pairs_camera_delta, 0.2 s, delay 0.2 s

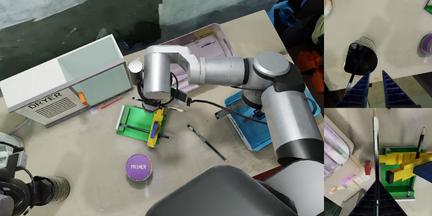R -34 -20 930, -1 25 97, -26 94 -24, 5. L -331 239 765, 6 16 99, 97 -24 -2, 28. Camera 982, 0 -25 -97

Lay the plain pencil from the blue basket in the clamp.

R: position x=-24 y=+36 z=+9 rotation rx=+0.2 ry=+0.0 rz=+0.1 grip=-5 | L: position x=-41 y=+31 z=-26 rotation rx=+0.0 ry=+1.7 rz=+10.5 grip=-1
